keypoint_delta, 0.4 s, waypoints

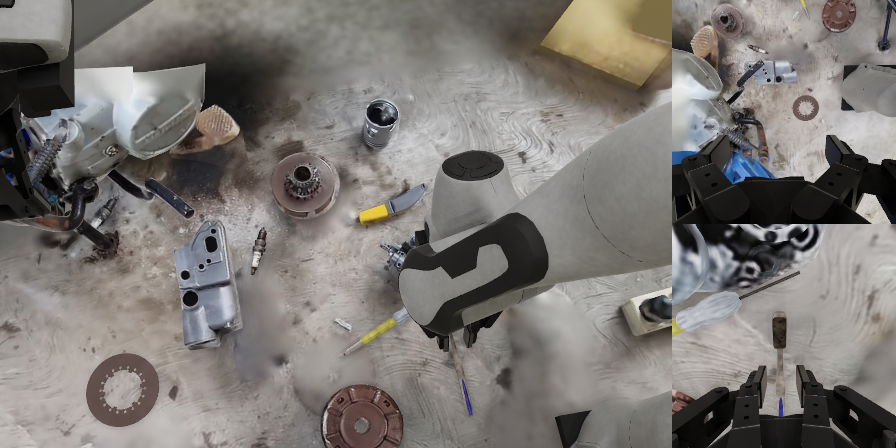R 177 988 222, 7 91 -40, 98 1 18, 28. L -246 498 261, 1 100 0, 15 0 -99, 85. Camera 1019, 0 93 38, 100 0 0

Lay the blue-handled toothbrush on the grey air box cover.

R497509502499499497507498499 L500500500500500500500500500
